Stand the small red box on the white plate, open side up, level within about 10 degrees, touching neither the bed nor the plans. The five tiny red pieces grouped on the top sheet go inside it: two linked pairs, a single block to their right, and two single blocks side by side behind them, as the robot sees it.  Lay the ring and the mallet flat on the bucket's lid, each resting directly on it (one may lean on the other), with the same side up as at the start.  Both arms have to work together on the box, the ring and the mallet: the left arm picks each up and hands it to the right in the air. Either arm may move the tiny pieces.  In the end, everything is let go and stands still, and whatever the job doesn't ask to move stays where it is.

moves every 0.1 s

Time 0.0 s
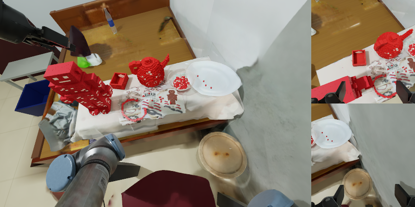C561 R598562262514588545596499472087 L416560341513588546596499474087

L500505504498502501460
L500509508496503501460
L500514511494505502460
L500516514493506502490
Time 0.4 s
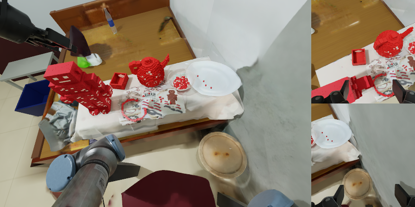C561 R598562262514588545596499472087 L416562342514589543596499472071

L500517515492507503460
L500517515492507503465
L500518515492506503479
L500518516492506503481
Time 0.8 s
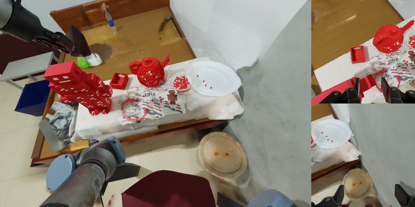C561 R598562262514588545596499472087 L416566346514592537594499466037

L499519516492505503487
L499519516492505503500
L499519515492505504500
L499519515492505504500
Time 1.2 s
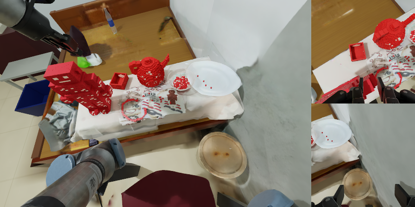C561 R598562262514588545596499472087 L416571349513595530593499463028

L499519515492504504500
L499519515492504504500
L499519515492503503500
L499520514492502503500
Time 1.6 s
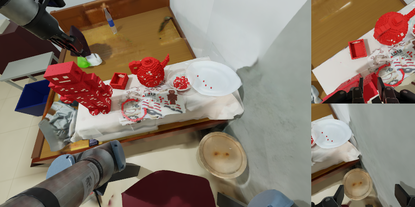C561 R598562262514588545596499472087 L416576353511597523591499460028

L499520514493502504500
L498520514493502504500
L498520514493502504500
L498520515492502504500
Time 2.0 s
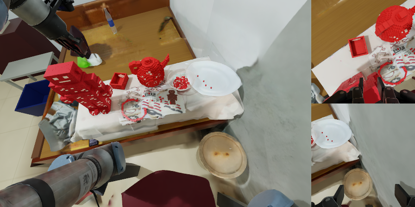C561 R598562262514588545596499472087 L416581356508598516591500458028

L498519514492502504500
L498519514492501504500
L498520513492501503500
L498520513492500503500
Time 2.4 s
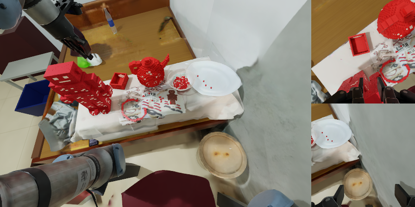C561 R598562262514588545596499472087 L415585359505599510590500457028

L498521513492500503500
L498521513492500504500
L498521513492500504500
L498521513493500504500
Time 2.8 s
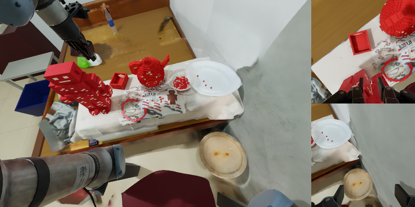C561 R598562262514588545596499472087 L415590362502600503590499457028

L498520512493500504500
L498520512493500504500
L498520512493499504500
L498521512492499504500
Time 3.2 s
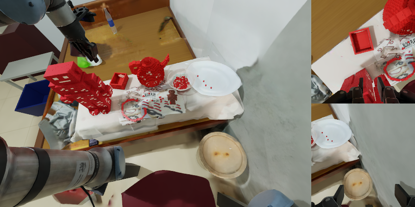C561 R598562262514588545596499472087 L414595365499600497591500458028

L498521513492499504500
L498521513492499503500
L498521513492498503500
L497521513492498503500
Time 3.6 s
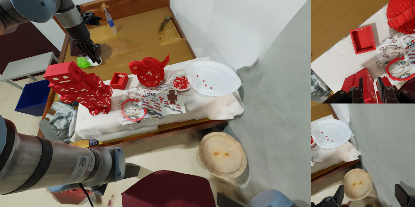C561 R598562262514588545596499472087 L414600368496599491591500459028

L497521512493498503500
L497521512493498504500
L498521511493498504500
L498521512492498504500
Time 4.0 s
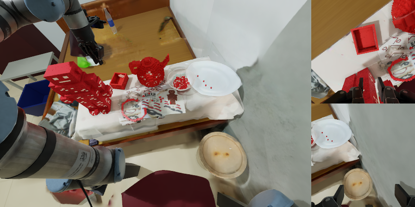C561 R598562262514588545596499472087 L413605371494599485592500460028

L498521512492498503500
L498521512492498503500
L497522512492498503500
L497522512492497503500
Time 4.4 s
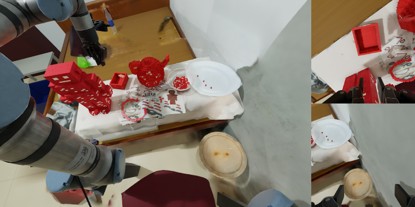C561 R598562262514588545596499472087 L412610373491597478592500462028

L497521511492497503500
L498521512492497503500
L498521512492497503500
L498521512492497503500
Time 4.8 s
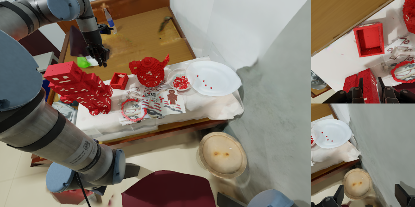C561 R598562262514588545596499472087 L412615376490595471593499464028

L498521512492497503500
L497521512492497503500
L497522512492497503500
L497522512492497503500
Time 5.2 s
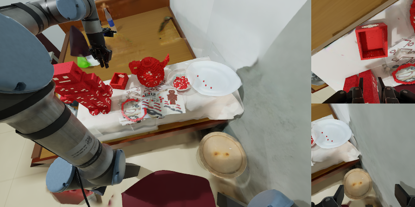C561 R598562262514588545596499472087 L411620379488593465594499467028

L498521511493497503500
L498521511493497503500
L498521511493497503500
L498521512492497503500
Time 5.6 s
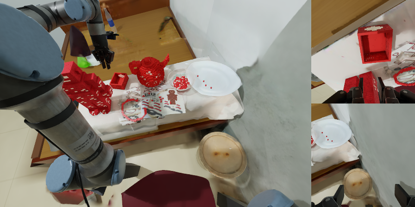C561 R598562262514588545596499472087 L410625381487590459595500469028

L498521512492497503500
L498522512492497503500
L498522512492497502500
L498521512492497502500
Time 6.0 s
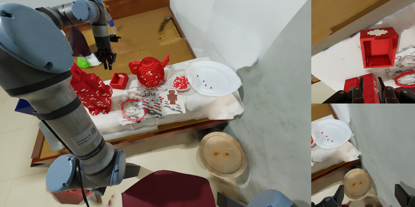C561 R598562262514588545596499472087 L410630384486587453596500472028

L498516509494498502500
L498515508494498502500
L498514508495498502500
L499514508495498501500
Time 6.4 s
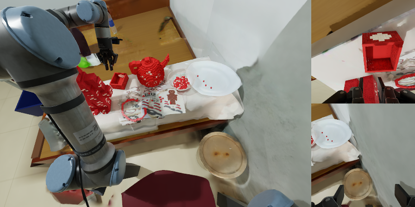C561 R598562262514588545596499472087 L409634386486584448596500474028

L499514508495498501500
L499513508495498501500
L499512507495498501500
L499511506496498501500
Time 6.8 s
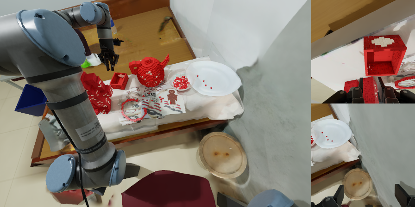C561 R598562262514588545596499472087 L409636388486582445597500475028

L499510506496498501500
L499510505497499501500
L499509505497499501500
L499508504497499501500
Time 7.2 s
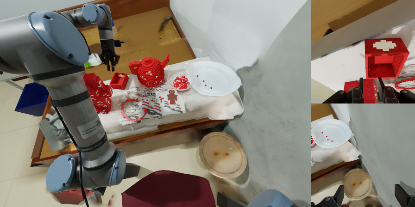C561 R598562262514588545596499472087 L409639389486580442597500477028

L499507504497499501500
L499507504
L499506503
L500506503498499500500
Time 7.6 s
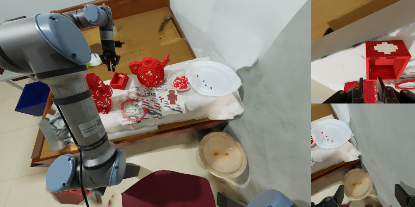C561 R598562262514588545596499472087 L409640390486579441597500477028

L500505503
L500505503
L500505502498499500500
L499504502
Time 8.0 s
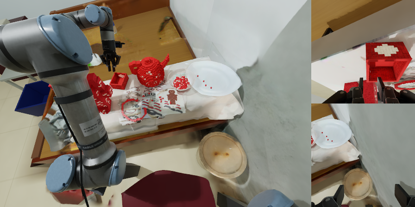C561 R598562262514588545596499472087 L409641391486578439598500478028

L499504502
L499504502498499501500
L499505503
L499505503
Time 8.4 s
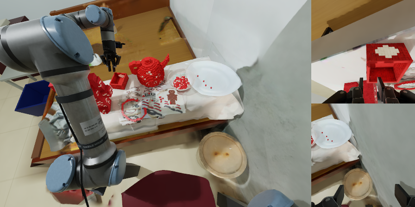C561 R598562262514588545596499472087 L409642391486578438598500479028

L499505503
L500504502
L500503501
L500502501
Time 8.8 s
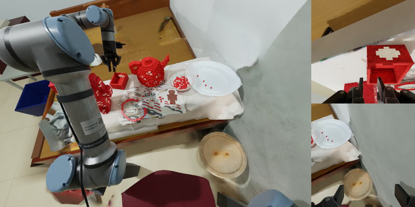C561 R598562262514588545596499472087 L408643392486577438598500479028

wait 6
L499505497
L499510494499500500500
L498515490
L497518488
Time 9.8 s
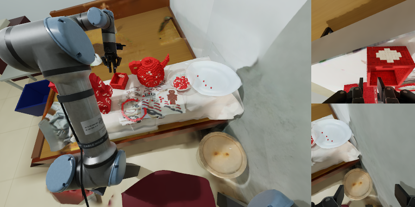C561 R598562262514588545596499472087 L408645391486577437598500479028

L497520487
L497519488
L497517489
L497515489
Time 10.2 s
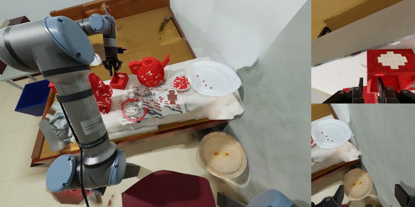C561 R598562262514588545596499472087 L408650388486576437598500479028

L497511492
L497510493
L498509493
L498507495
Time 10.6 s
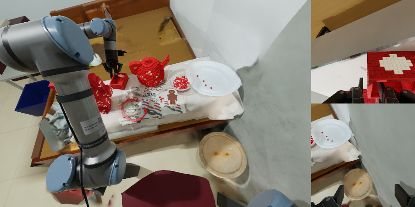C561 R598562262514588545596499472087 L407653386486576437598500479028

L499505496
L499502497
L499500498
L499499499500499500472
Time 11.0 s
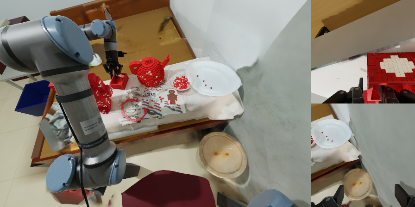C561 R598562262514588545596499472087 L407654385486576437598500479028

L499499499500499500472
L499499500500499500472
hold
L500499500500500500481
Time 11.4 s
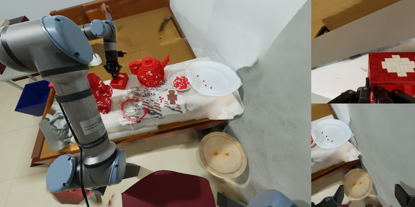C561 R598562262514588545596499472087 L407654385487576437598500479007

L500499500500500500494
L500499500500500500494
L500500500500500500494
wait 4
L500496500
L500491500
L500486500
L500482501
L500481501
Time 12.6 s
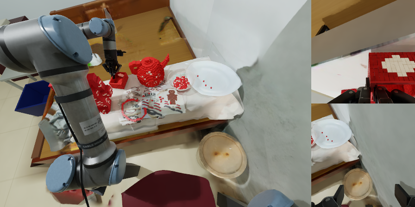C561 R598562262514588545596499472087 L407651385487576437598500480007

L500480501
L500485500
L500489500
L500494500
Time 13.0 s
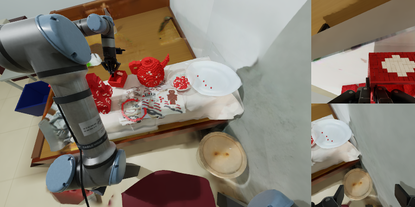C561 R598562262514588545596499472087 L407648385487576437598500480007

L500496500
L500498501
hold
hold
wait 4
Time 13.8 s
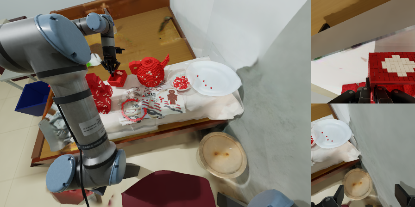C561 R598562262514588545596499472087 L407647385487576437598500480007

R497503503500500500460 L503501494500495500494
R493507505501500500460 L505502488500489500494
R491510508501500500460 L507502483500484500494
R488513510 L508502479500481500494
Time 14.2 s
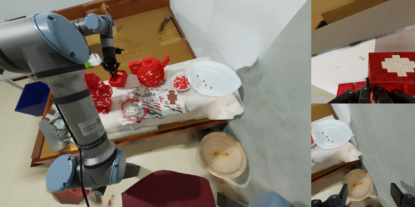C561 R597563263514588546596499472068 L408647383491576436599500487007

R487514511501500500460 L509502478500479500494
R487514511501500500467 L509502477500479500494
R487514511501500500481 L510501477500479500494
R487514511501500500481 L510501477500479500494
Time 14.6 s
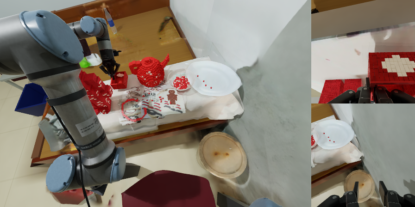C561 R594566266514587547596499472035 L410648378502576436600500504007

R487514511501500500488 L510500477500480500494
R486514512 L511499477500482500494
R486515512501500499500 L512499478500483500494
R486515512 L513498478500485500494
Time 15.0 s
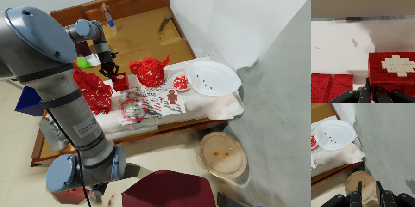C561 R590569269514587547596499472028 L413647373512577437598500519007

R486515512502499499500 L513498478500485500494
R486514511 L513497479500486500494
R486514511 L513496479500488500494
R486514511 L514495480500490500494
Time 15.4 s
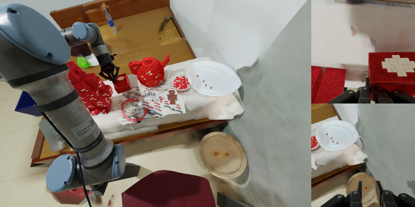C561 R587572271515586549596499473028 L416647368519577438596500530007

R486515511 L514495480500491500494
R486515512501500500500 L515494481500492500494
R486515512 L515494481500493500494
R487514512 L514494482500493500494
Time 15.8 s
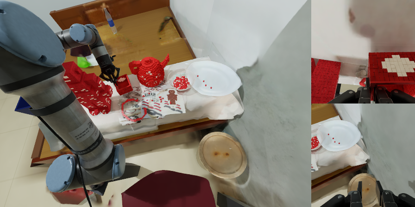C561 R584576274515586549596499473028 L419645363524577440593500537007

R487514511502500500500 L515493482499495500494
R487515511 L516492483499497500494
R487515511 L516491483500499500494
R486515512 L517491484
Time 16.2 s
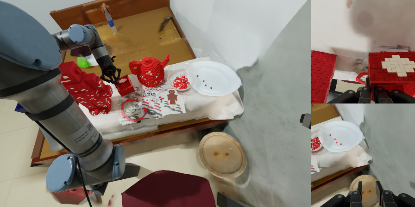C561 R581579277515585551596500473028 L423643359525576441592501540007

R486515512501500499500 L518491484500501499494
R487514511 L517491484
R487514511502500499500 L518490485500503499494
R487514511 L518490486499505500494
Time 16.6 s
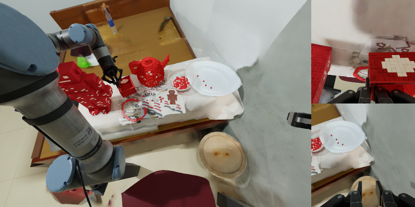C561 R577583280515584551596499473028 L427641356525576441592500539007

R486515511 L518489487499507500494
R486515512 L519489487499508500494
R486515512501500500500 L518489487500508500494
R486515512 L519488488500508500494
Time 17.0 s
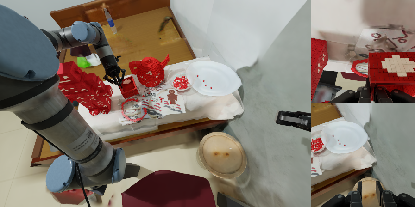C561 R574586282515584552596499473028 L431638353522576439594500534007

R487514511502500500500 L518488489500508500494
R487514511 L518488490500509500494
R486514511 L518488491500511500494
R486515511 L518488491500512500494
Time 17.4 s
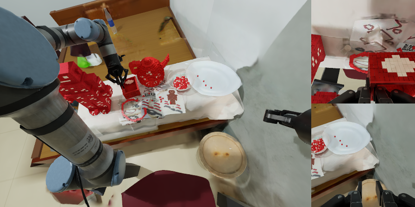C561 R571589285515583554596500473028 L436635350517576437596500527007

R486515511501499499500 L519488491500513500494
R486515511 L519488492500512500494
R487515511501499499500 L519488492500513500494
R487514511 L519488493500514500494
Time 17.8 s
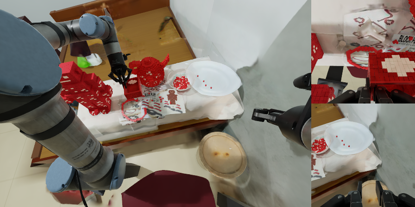C561 R568592288515582554596499474028 L440632348510576436599500516007

R486514511502500500500 L520488493500514500494
R486514511 L519488494500515500494
R486514511 L520489494500515500494
R486515511 L520489495500516500494
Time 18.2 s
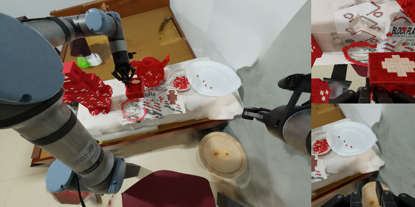C561 R565595290515582555596500474028 L444630347504576435600500506007

R487515511501500500500 L520490495500516500494
R487515511 L520490495500516500494
R487515511502500499500 L521491496500516500494
R486515511 L521491496500516500494
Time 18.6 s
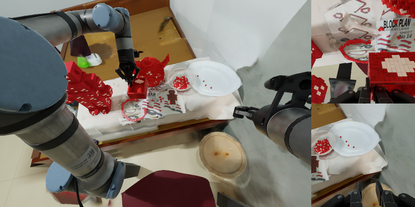C561 R561599293516581556596500474028 L450626346494576436600500491007

R486515511 L521492496499517500494
R486514511 L521492496499517500494
R486514511 L521493497499517500494
R486514511501500500500 L522493497499517500494
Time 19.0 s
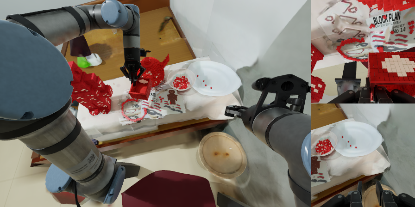C561 R558602296516581557596500474028 L455624345485576437597500477007

R486514512 L522494497500516500494
R487513512502499500500 L522494497500516500494
R487514512 L523495498500516500494
R486514511 L523496498500516500494
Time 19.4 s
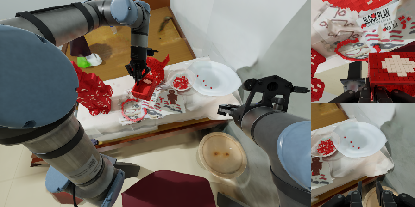C561 R555605298516580558597500474028 L460623345478576439594500466007

R486515511 L523497498499516500494
R486514510501500499500 L523497498499515500494
R486514511 L523498498499514500494
R486513511 L523499498500513500494
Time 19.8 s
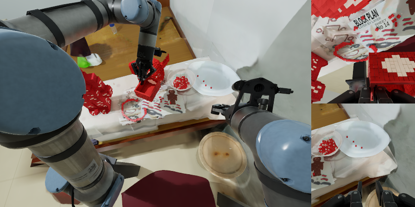C561 R551609301516579559597500474028 L466621344470576443588500453007

R486513512502500500500 L524501498500513501494
R486514512 L524501499500512501494
R486513511 L523502499500512501494
R486513511 L523503499499510500494
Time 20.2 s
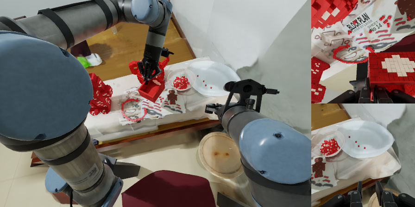C561 R548612304516579560597500474028 L472621344464576447583500444007

R486513511 L523505498499509500494
R486513512501500499500 L524506498499508500494
R486514512 L524507498500507500494
R486514512502500499500 L523508498500506500494
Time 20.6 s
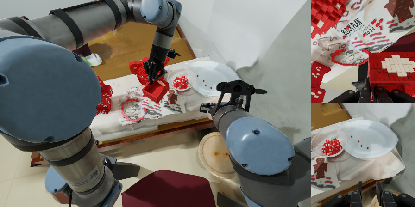C561 R545615306516578560597500474028 L476622344461576449579500439007

R486514511 L522509498500505500494
R486513511 L522511498500503500494
R486513511 L522512498
R486513512 L522513498
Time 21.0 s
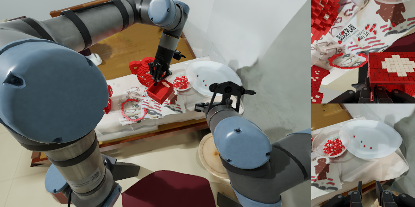C561 R541619309516577561597500474028 L482624343459576450577500436007

R486513511501499500500 L522513498
R486513511 L521514497499498500494
R486514511 L520516497499496500494
R486514511502500500500 L520517497499495500494
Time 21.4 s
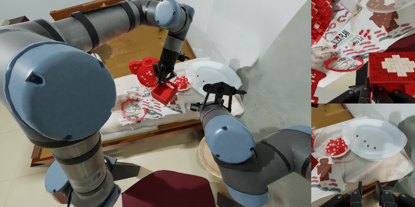C561 R538622312516577562597500475028 L487627342459576449578500437007

R486514512 L519518497500494500494
R486514512 L519518497500493500494
R486513511 L518518497500493501494
R486513511 L518519496500492501494
